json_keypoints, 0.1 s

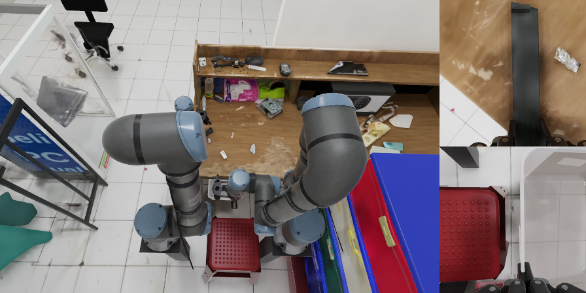R 176 -34 -53, 10 1 -100, 100 0 10, 3. L 453 176 21, 7 -4 -100, -75 -66 -3, 27. Camera -191 44 1034, 52 -1 -86, 2 -100 2
{"right": {"points": [163.9, -34.4, 66.3, 164.2, -33.7, -54.3, 187.0, -33.8, -52.0]}, "left": {"points": [444.6, 180.4, 140.2, 435.3, 160.5, 19.8, 471.0, 191.6, 21.2]}}

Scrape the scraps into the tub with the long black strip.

{"right": {"points": [163.9, -34.3, 66.2, 165.6, -33.6, -54.2, 185.5, -33.7, -52.2]}, "left": {"points": [430.4, 166.7, 138.1, 431.1, 155.7, 18.2, 446.2, 168.9, 18.8]}}
